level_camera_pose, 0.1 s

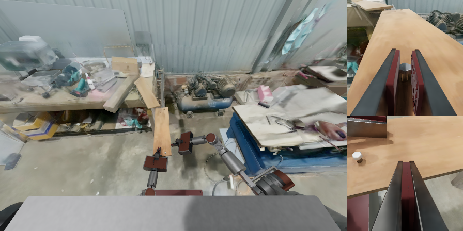R 1 803 420, -79 59 14, 17 0 98, 0. L -99 824 398, 8 19 98, 100 1 -9, 9. Base. Camera 1640, 1 75 67, 100 -1 0
R500701355421559514517500598000 L475706349508519598600501491009 B500500500

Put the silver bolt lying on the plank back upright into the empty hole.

L475706349508519598600501492028
